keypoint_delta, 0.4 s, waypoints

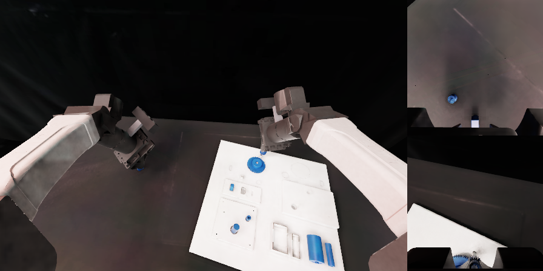R 219 486 334, -7 86 51, 99 0 14, 12. L -204 503 289, 32 90 29, 66 0 -75, 40. Camera 550, 2 78 63, 100 -2 0

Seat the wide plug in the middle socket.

R500506502511499502488499498 L503507495500500511483500507
